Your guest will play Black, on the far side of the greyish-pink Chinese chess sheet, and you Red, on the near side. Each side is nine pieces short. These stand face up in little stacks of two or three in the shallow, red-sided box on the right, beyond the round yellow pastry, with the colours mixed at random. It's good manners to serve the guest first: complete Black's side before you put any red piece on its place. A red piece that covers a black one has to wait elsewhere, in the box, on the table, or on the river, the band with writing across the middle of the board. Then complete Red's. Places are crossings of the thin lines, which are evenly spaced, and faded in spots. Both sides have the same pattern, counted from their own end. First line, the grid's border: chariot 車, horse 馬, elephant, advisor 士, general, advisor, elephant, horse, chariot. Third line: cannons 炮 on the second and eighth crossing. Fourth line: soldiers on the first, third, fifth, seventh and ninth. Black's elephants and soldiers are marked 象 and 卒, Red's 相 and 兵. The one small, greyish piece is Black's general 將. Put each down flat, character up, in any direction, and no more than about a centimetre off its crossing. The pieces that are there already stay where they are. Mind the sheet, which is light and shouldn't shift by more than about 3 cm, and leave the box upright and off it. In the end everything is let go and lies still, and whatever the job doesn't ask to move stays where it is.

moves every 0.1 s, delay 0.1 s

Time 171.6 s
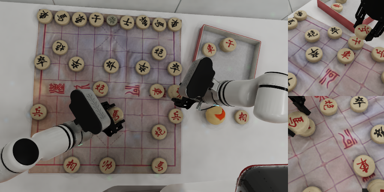C578 R551704286468593517547500588045e628626260 L505702269548582532554501416045e435595219

R481504489500499500500 L476502481500501499500
R476503485 L470507472
R485502490 L484505479
R486503490500498500500 L485504481
R484504490500498500500 L478502481
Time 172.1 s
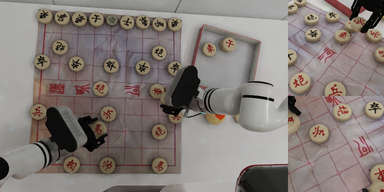C578 R542705282468593516546500589045e621627260 L494703260549582531553501415045e435596203

R479504487 L472505474499500500500
R486503491500498500500 L485503483
R487503490 L485502484
R486504490500498500500 L478502482
R482505488e485496504 L473505477
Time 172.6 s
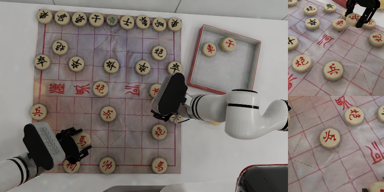C578 R535707278468593516544500590045e615629260 L482704251549582531552501414045e437596193

R482506489500498500500e484494505 L476504477
R482506490 L475504478499500499500e507508486
R486505490 L481503483e505509490
R489507491 L486506484
R490509493500498500500e490495503 L486508485
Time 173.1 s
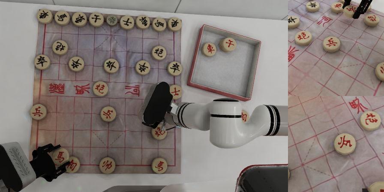C578 R528710273468593515542500591045e608628260 L469706241549582530552500414045e440599187

R491508494e491492505 L487507489
R495507498 L494508494
R499509499 L497510497
R499508497 L499510498
R499506497e497494504 L500508498
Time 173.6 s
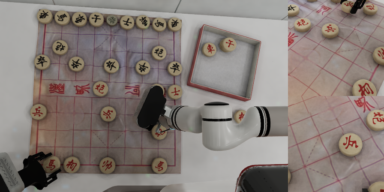C578 R526713272467593515541500591045e605627261 L463711236548582530552500415045e441603187

R499506497e496492506 L502507500
R500505501 L503507500
R501505501 L503507501
R501506499 L502507500
R500506498 L502507500
